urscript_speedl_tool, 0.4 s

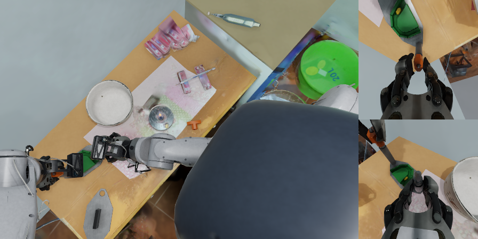R -269 940 100, -90 42 11, 12 -1 99, 23. L -387 893 9, 1 100 2, 9 1 -100, 21. Camera 1087, 0 98 20, 100 0 0

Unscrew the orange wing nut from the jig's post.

speedl(in_tool([0.000, 0.000, 0.000, 0.00, 0.00, 0.00]), a=5) # right
rq_move(219) # right
speedl(in_tool([-0.002, 0.001, -0.003, 0.01, -0.02, -0.86]), a=5) # left
rq_move(255) # left
